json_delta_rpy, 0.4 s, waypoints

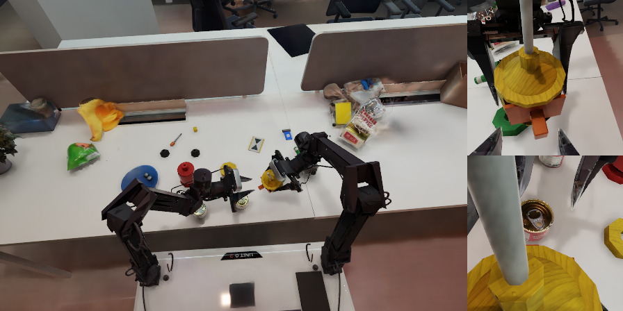R 276 -135 112, -17 74 -65, 92 35 17, 74. L 255 -52 131, 17 -97 -18, -97 -13 -19, 37. Camera -153 14 913, 57 -2 -82, -6 -100 -2

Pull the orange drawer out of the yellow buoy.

{"right": {"position": {"x": 0.9, "y": 7.2, "z": -15.6}, "rotation": {"roll": 8.2, "pitch": 13.9, "yaw": -5.0}, "grip": 0.37}, "left": {"position": {"x": 2.9, "y": 9.2, "z": -29.1}, "rotation": {"roll": 4.5, "pitch": 12.2, "yaw": 6.9}, "grip": 0.43}}
